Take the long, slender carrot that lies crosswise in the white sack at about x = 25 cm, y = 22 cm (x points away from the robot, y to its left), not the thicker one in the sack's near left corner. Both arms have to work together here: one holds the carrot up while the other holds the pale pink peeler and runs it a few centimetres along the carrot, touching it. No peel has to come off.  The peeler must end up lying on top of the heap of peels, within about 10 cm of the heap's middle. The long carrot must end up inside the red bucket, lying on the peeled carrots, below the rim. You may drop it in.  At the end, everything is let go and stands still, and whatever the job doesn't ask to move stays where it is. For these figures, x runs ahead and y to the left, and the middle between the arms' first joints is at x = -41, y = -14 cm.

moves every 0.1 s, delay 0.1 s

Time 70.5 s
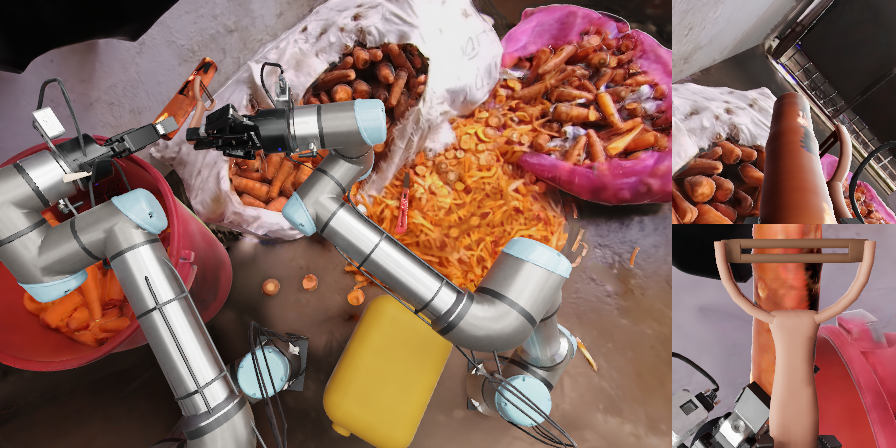C575 R437651330401509495510599490024 L427651339568537564565430472042

R512494497
R516492499
R519489500
R520486500
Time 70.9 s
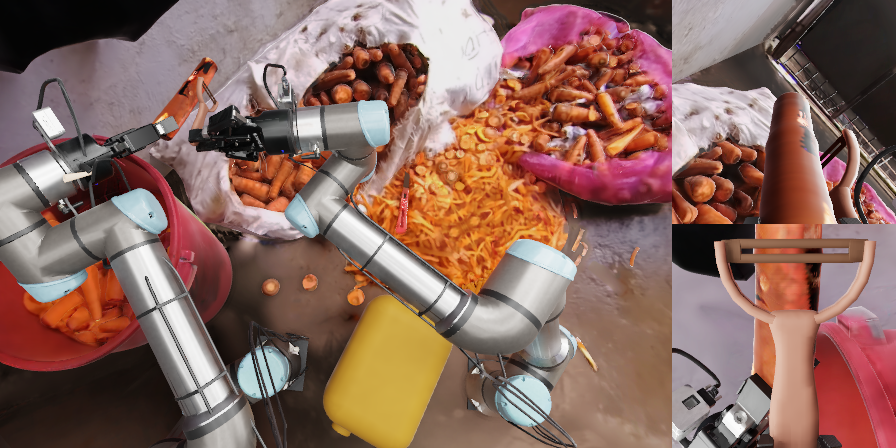C575 R439650329401509495510599490024 L427651339568537564565430472042

R521485500
R521484500
R521483500
R521483500
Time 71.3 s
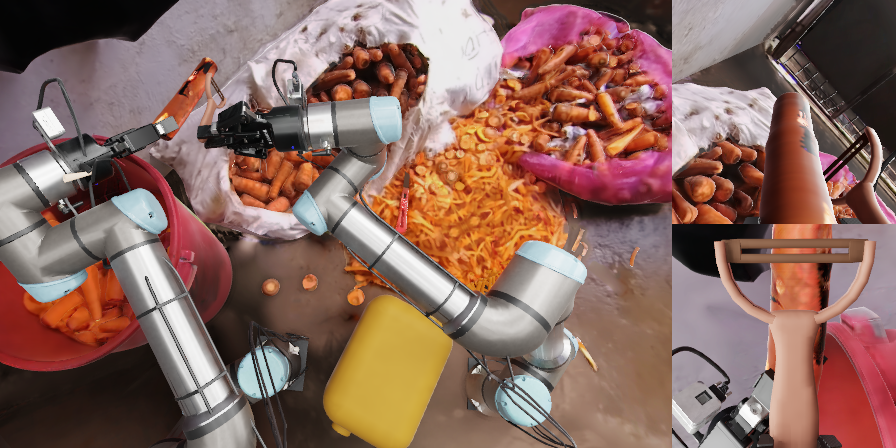C575 R443647330401509495510599490024 L427651339568537564565430472042

R521483500
R516486500
R511489499
R507493499
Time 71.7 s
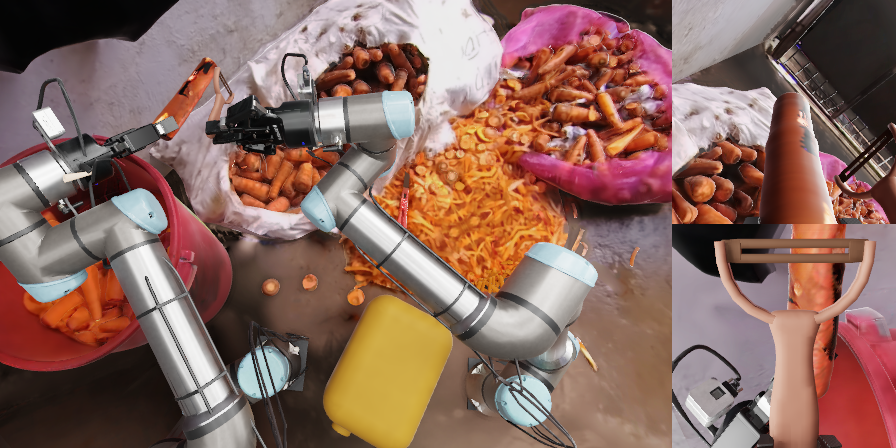C575 R448644330401509495510599490024 L427651339568537564565430472042

R504495499
R503496499
R502497499
R502497499
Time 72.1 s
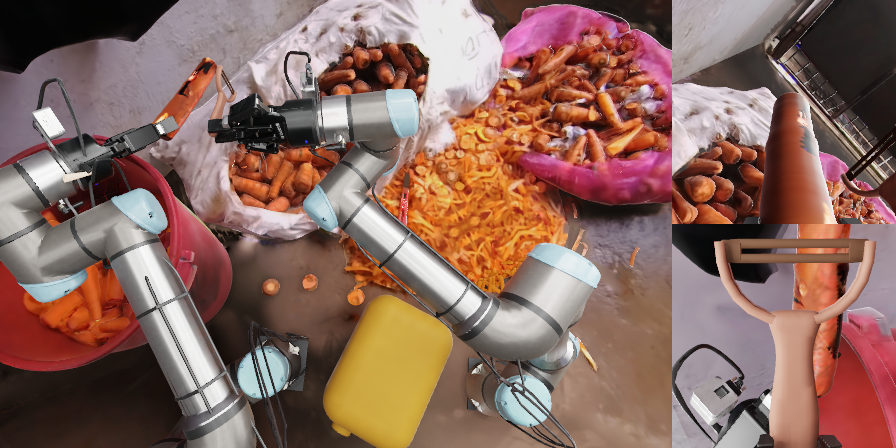C575 R449643330401509495510599490024 L427651339568537564565430472042

R502498499
hold
hold
hold
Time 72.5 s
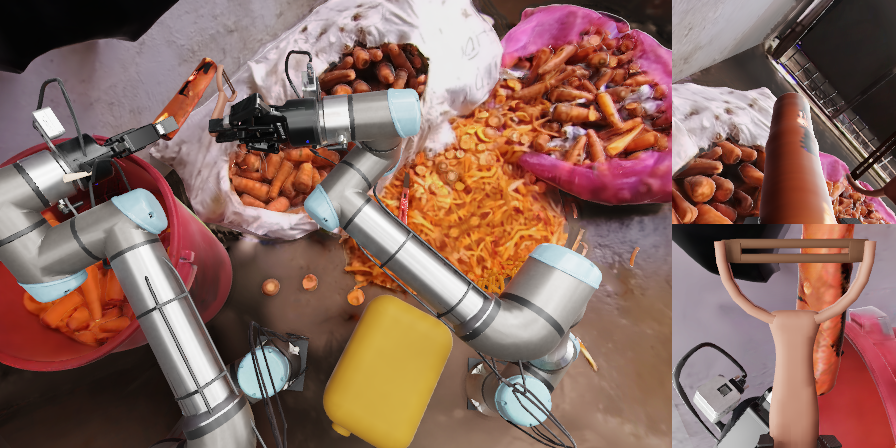C575 R449642330401509495509599490024 L427651339568537564565430472042

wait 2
R503505506500502499490
R513520521499505495490
R532543544498511489490
R557573568496517481490
R552566560496515483490
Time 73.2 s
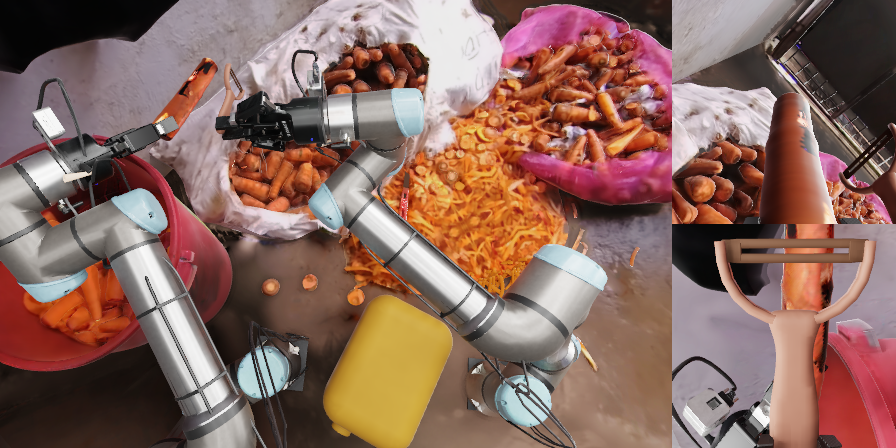C575 R452647334401513498513599489024 L427651339568537564565430472042

R577591572494519477490
R562571553495514482490
R593600562493518475490
R575579546495513481490
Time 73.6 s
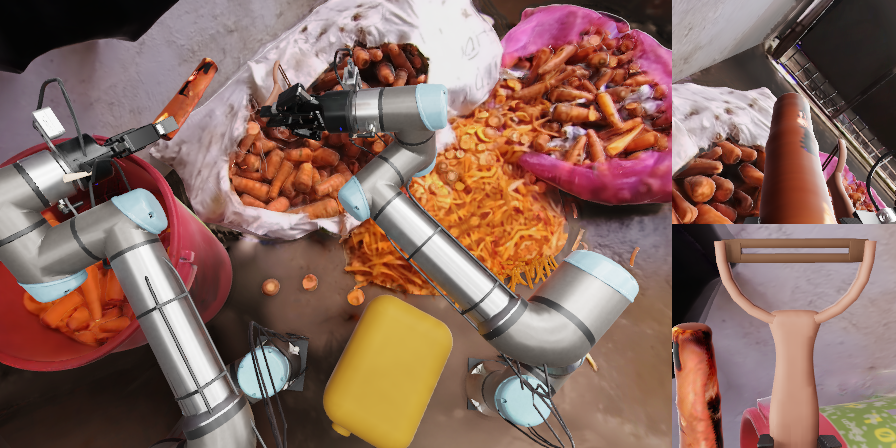C575 R468666350405529511527595482024 L427651339568537564565430472042

R611611550492517473490
R589588535493513479490
R628619531490515471490
R602593520491512477490
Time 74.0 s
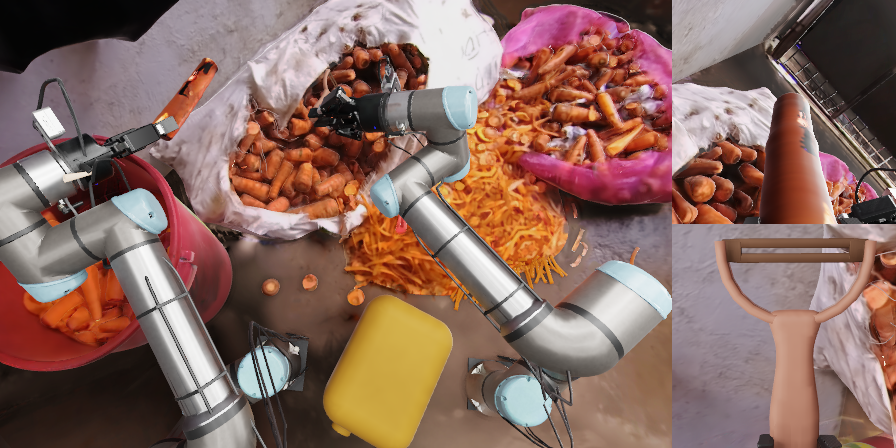C575 R490689362414547521541587472024 L427651339568537564565430472042

R578570512493508483490
R610594502490510477490
R587574499492507482490
R631608484487510474490
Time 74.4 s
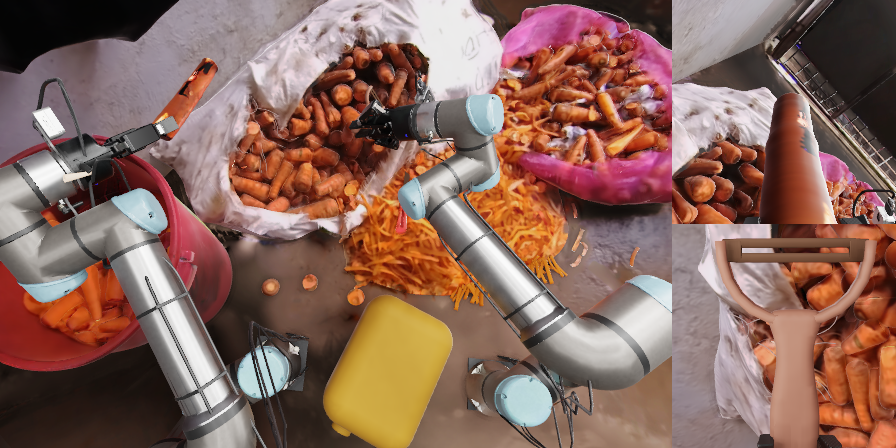C575 R514710365427564524553576462024 L427651339568537564565430472042

R605586483489507479490
R580565484491505484490
R606583466487506480490
R583564471489504485490
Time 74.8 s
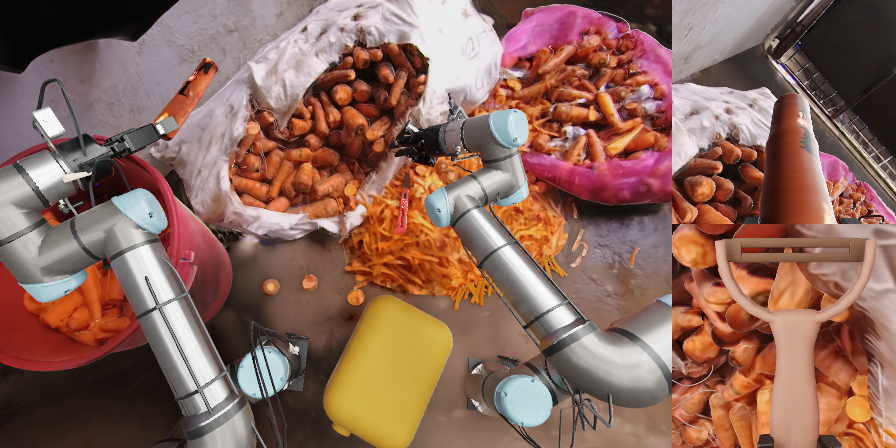C575 R540731362441577522563562452024 L427651339568537564565430472042

R616588449484505479490
R591568457487504484490
R609580437484503481490
R582560449487502486490
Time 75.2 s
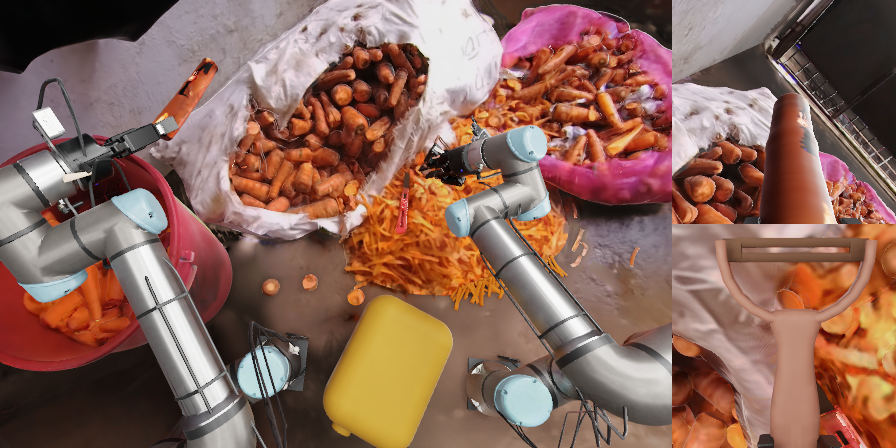C575 R563749352453587515569546444024 L427651339568537564565430472042

R590564436485502485490
R585560434485501486490
R572550440487501488490
R552536456490500492490
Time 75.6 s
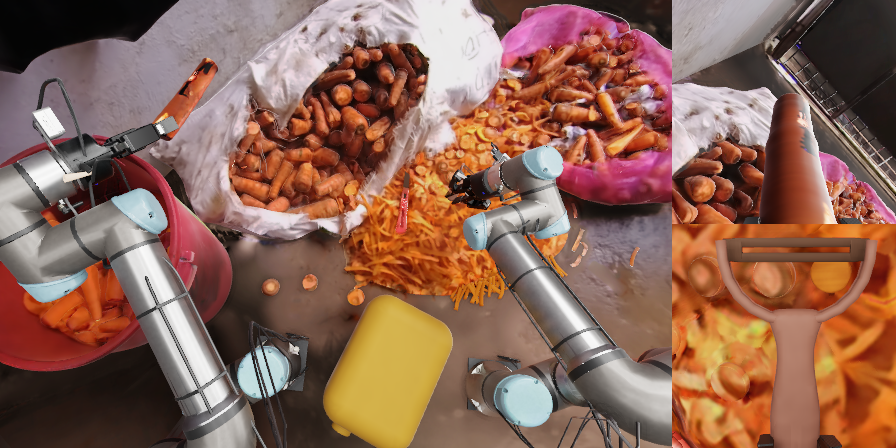C575 R585764338465594504572530438024 L427651339568537564565430472042

R532522472494500495490
R517511485497500497490
R508506492
R504503496
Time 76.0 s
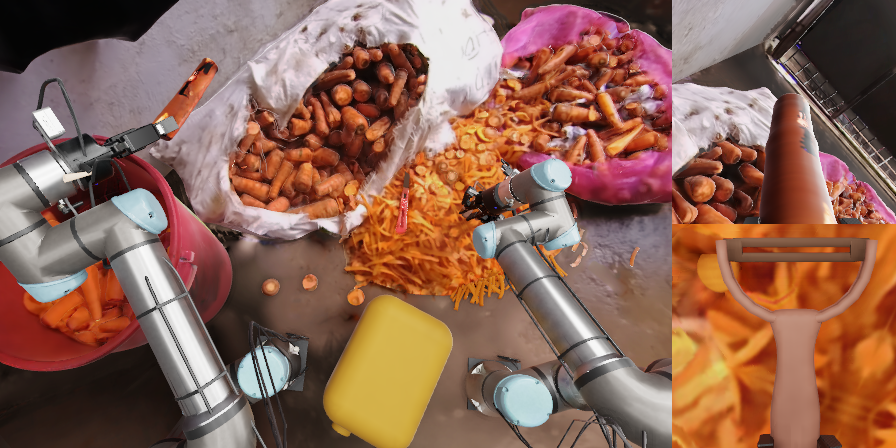C575 R594771329470595498574522436024 L427651339568537564565430472042

R502501498
hold
hold
hold
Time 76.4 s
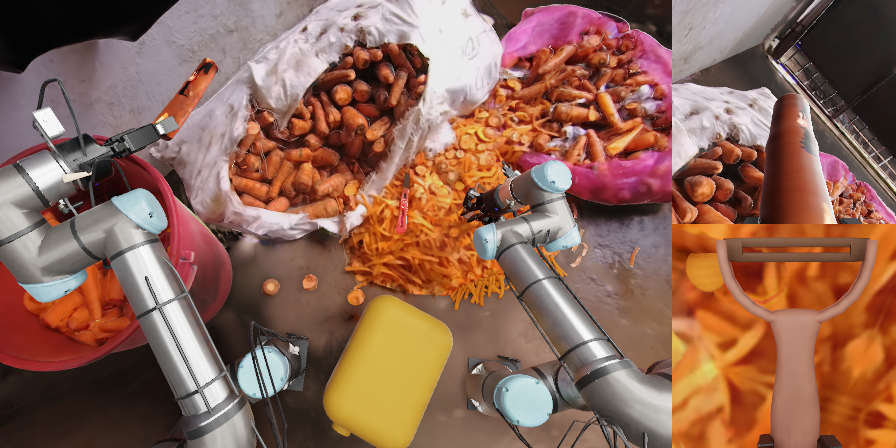C575 R595771328471596498574521436024 L427651339568537564565430472042

L494500497500498502490
L475502489503494506490
L448503474506488513490
L419505455509481521490
L395508433510474529490
L412507441508478525490
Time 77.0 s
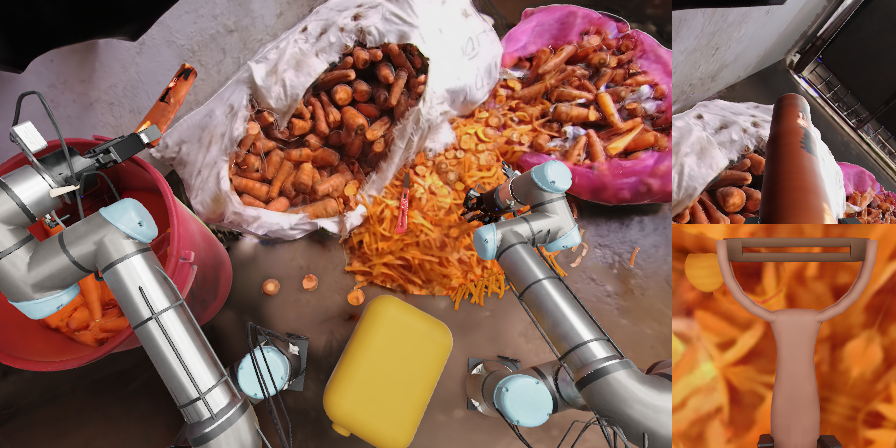C575 R595771328471596498574521436024 L416652334558540571574438475042

L403509424506475529490
L401509407504472533490
L421508422502477527490
L420508406500475530490
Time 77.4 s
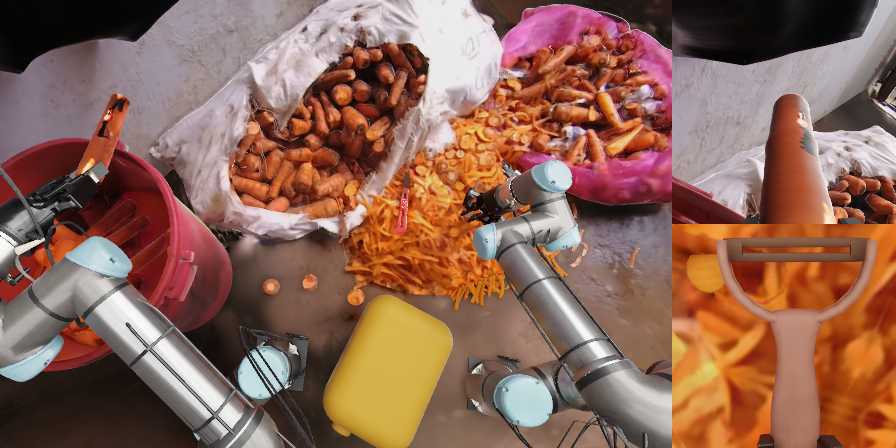C575 R595771328471596498574521436024 L392653317531546583590459489042

L425508397497474531490
L430508390495474531490
L449507412495480524490
L460506421494482521490
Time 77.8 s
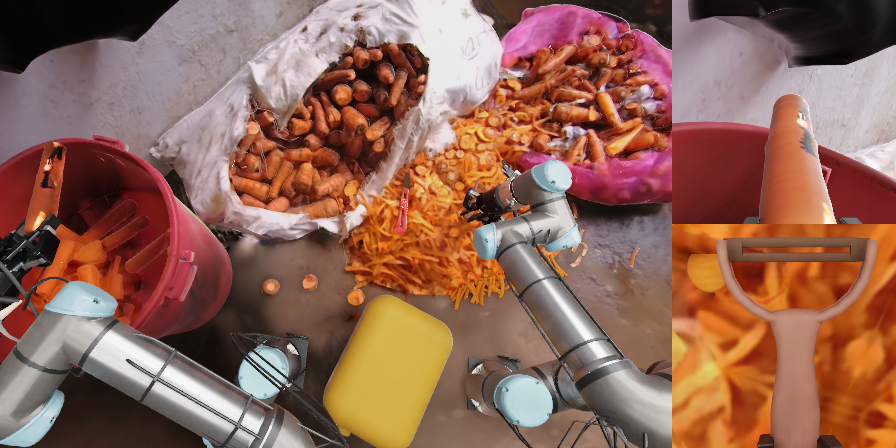C575 R595771328471596498574522436024 L373655294501551586598483509042

L473504440495487515490
L482503459496491510490
L490502474497495507490
L495501486498497504490
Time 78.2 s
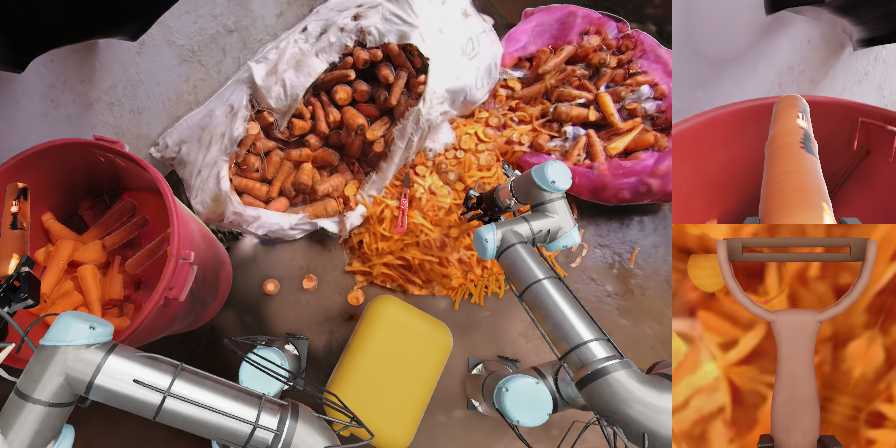C575 R595771329471596498574522436024 L365656278483553583598497522042

L498501493
L499501497
hold
hold
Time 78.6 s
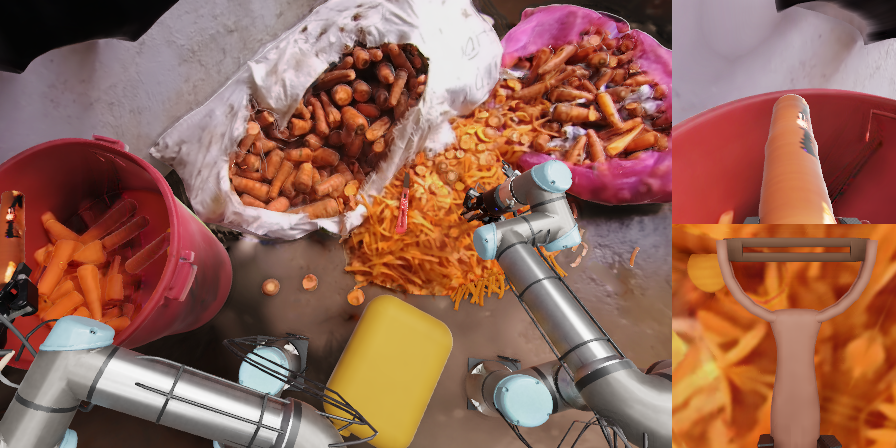C575 R595771329471596498574522436024 L365657276480554582597500523042

hold
hold
hold
R498506500 L500500500501500499540
R496512500 L500500500501500499540
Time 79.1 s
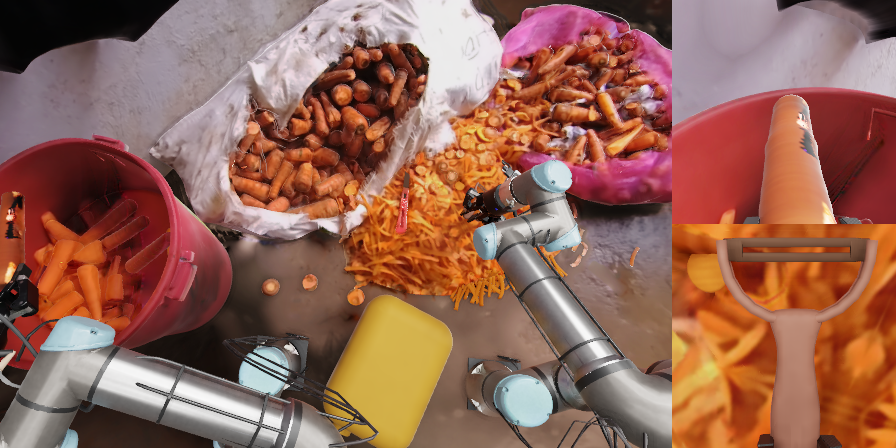C575 R595771328471596498574522436024 L364657275480554582597501524042

R496513500 L500500500501500499540
R495516500 L500500500500500500540
R494518500 L500500500500500500538
R493520500 L500500500500500500523
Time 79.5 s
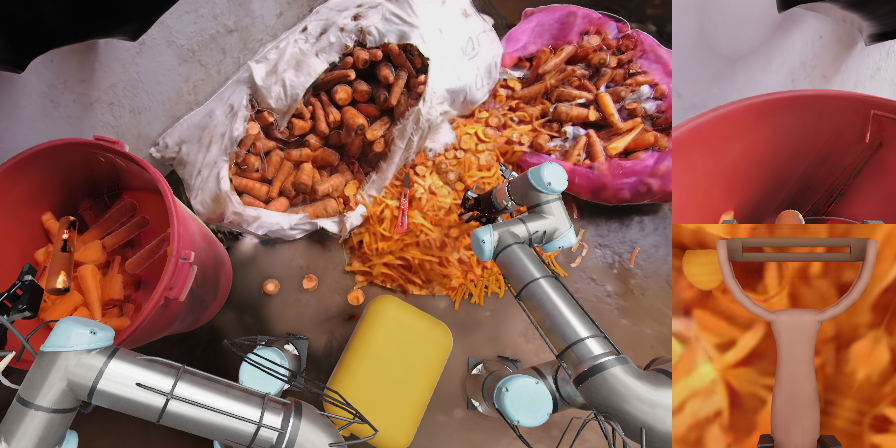C575 R594774328471596498574522436024 L365657275480553582597500524071

R493521500 L500500500500500500508
R493519499 L500500500500500500505
R494517499
R495514499
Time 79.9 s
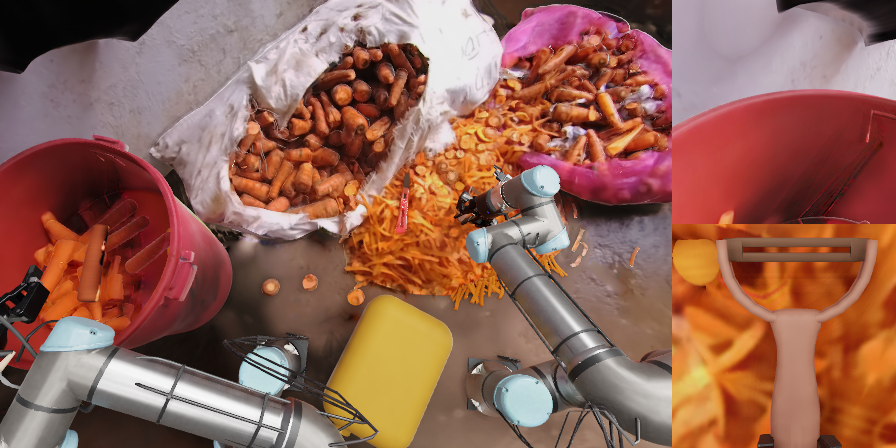C575 R592779328471596498574522436024 L365657275480553582597500524087

R497511500
R498508500
R499506500
R499503500500500500525
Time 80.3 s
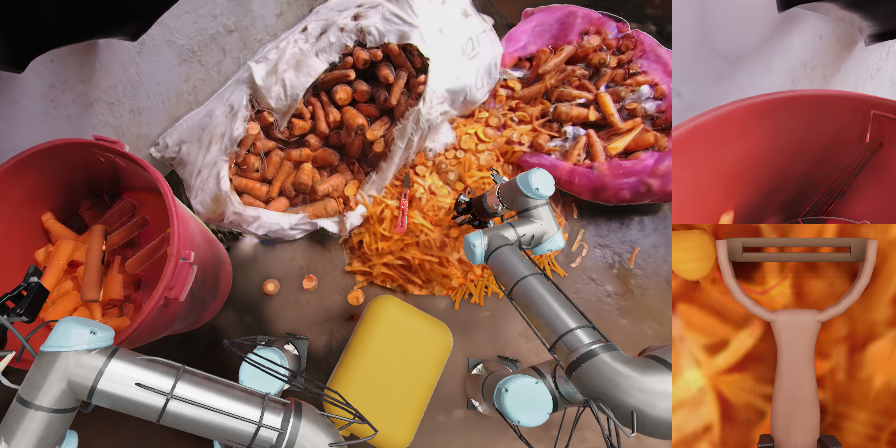C575 R591782328471596498574522436024 L365657275480553582597500524087

R499502500500500500525
R500500500500500500525
R500500500500500500525
R501498500500500500517
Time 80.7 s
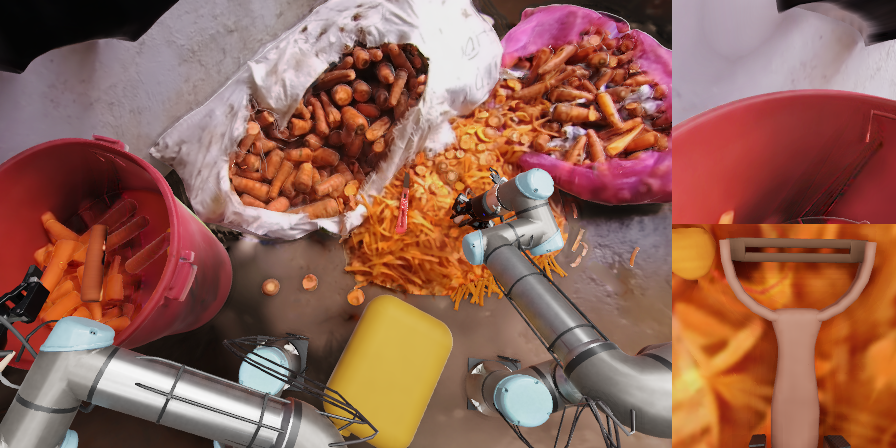C575 R591783328471596498574522436039 L365657275480553582597500524087

R501496500
R503491500
R504487501
R505482502
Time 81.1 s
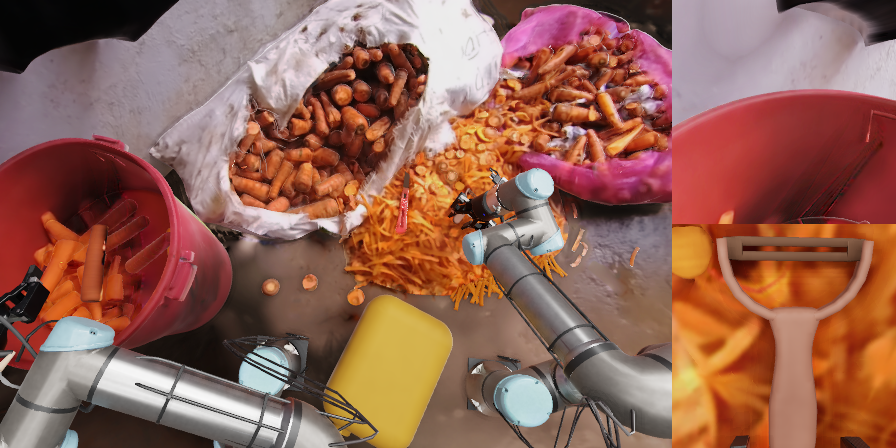C575 R592782328471596498574521436049 L365657275480553582597500524087

R506479502
R505482501
R505482501 L500499500
R505483501 L500497500
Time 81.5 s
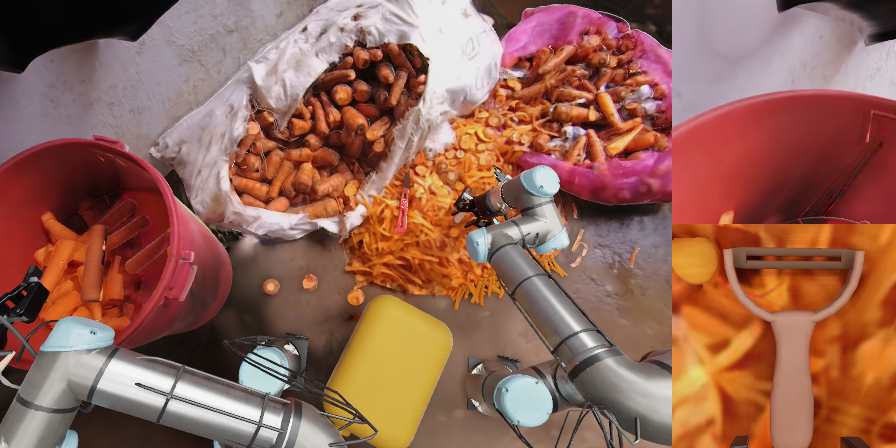C575 R593778328471596498574521436049 L365657275480553582597500524087

R504484501 L500496500
R505482501 L500492500
R506479501 L500489500
R506477501 L500485500
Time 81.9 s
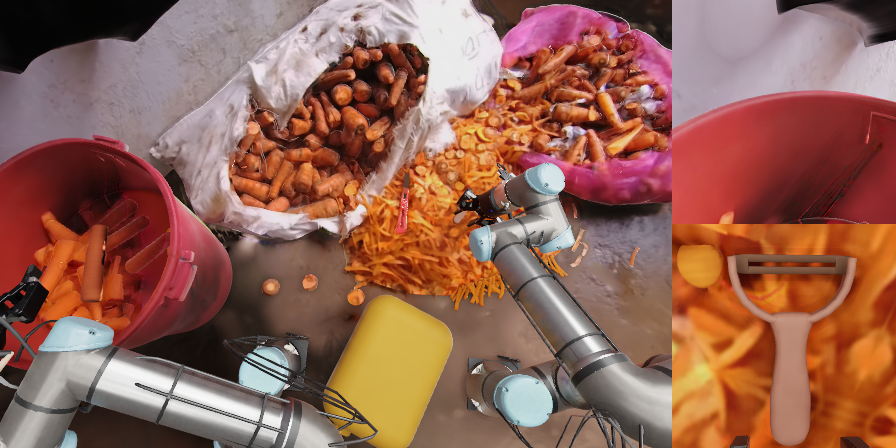C575 R594775328471596498574521436049 L365656275480553582597500524087

R507476501 L500483500
R507475501 L500481500
R507475501 L500480500
R505480501 L500484500
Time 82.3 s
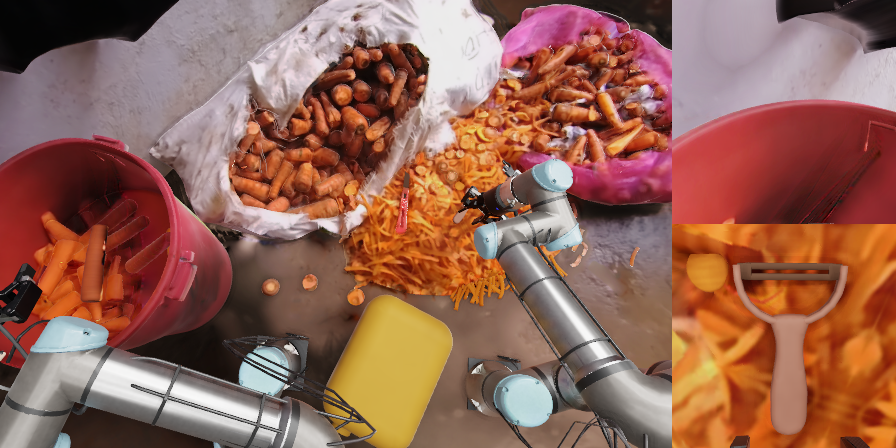C575 R595770328471596498574521436049 L365652275480553582597500524087

R504486501 L500489500
R502491501 L500493500
R501494501 L500496500
R501496501
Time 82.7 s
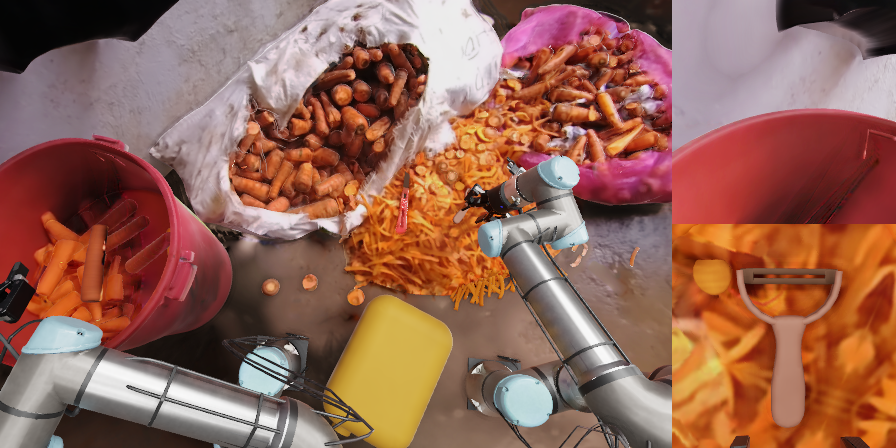C575 R596767328471596498574521436049 L365649275480553582597500524087

R500496501
R500497501
R500498500
hold
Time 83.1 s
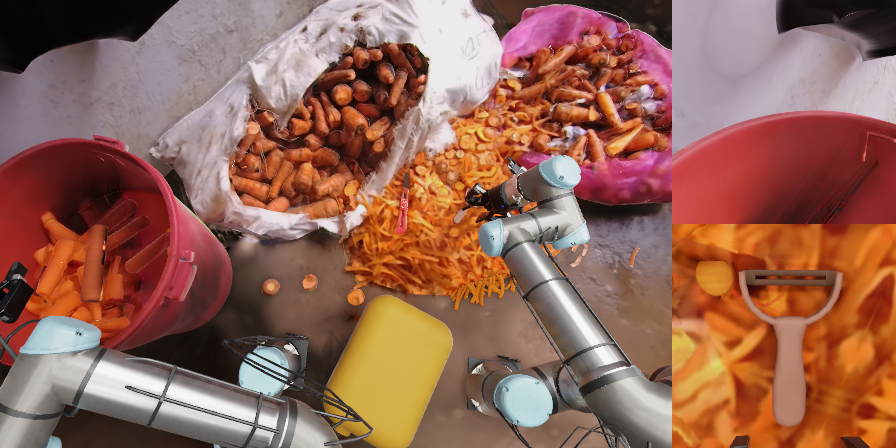C575 R597766329471596498574521436049 L365648275480553582597500524087

hold
hold
hold
hold
hold
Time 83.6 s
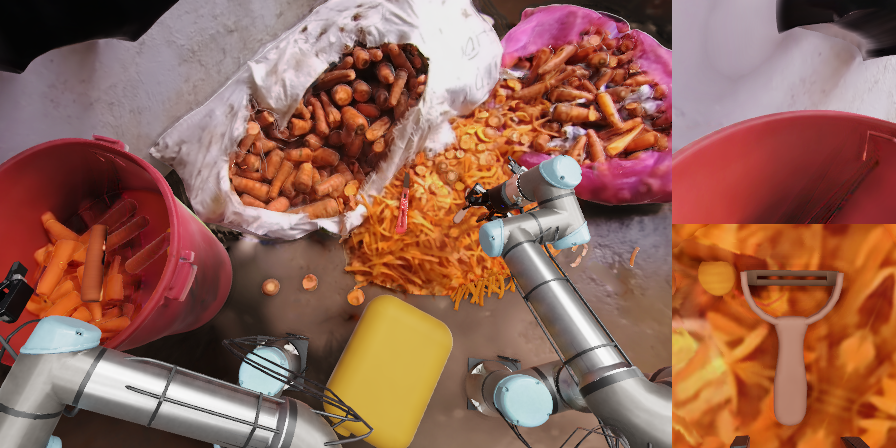C575 R597765329470596498574522436049 L364649275480553582597500524087

hold
hold
hold
hold
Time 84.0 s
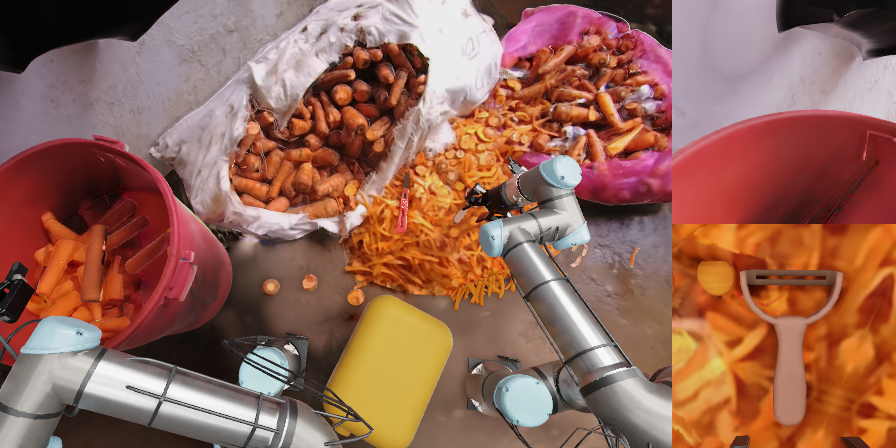C575 R597766329470596498574522436049 L364649275480553582597500524087

hold
hold
hold
hold
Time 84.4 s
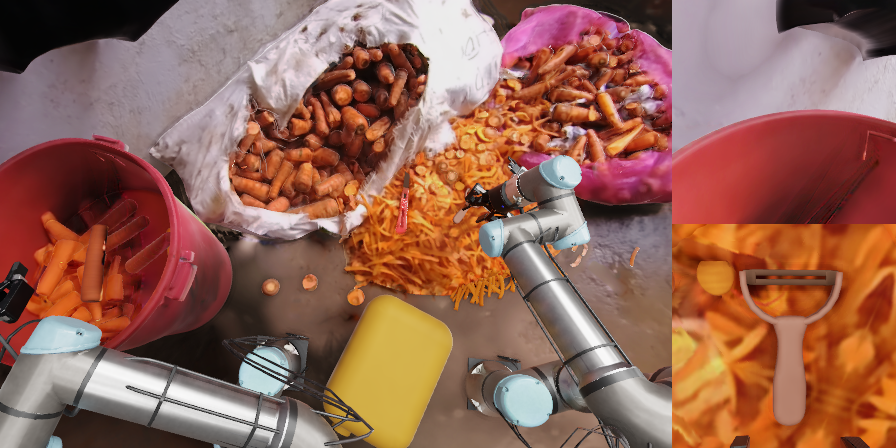C575 R597766329470596498574522436049 L364649275480553582597500524087

hold
hold
hold
hold
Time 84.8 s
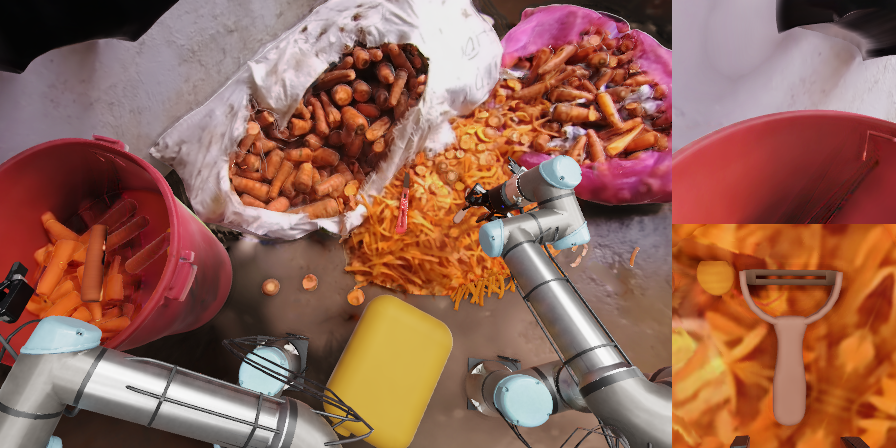C575 R597766329470596498574522436049 L365649275480553582597500524087

done
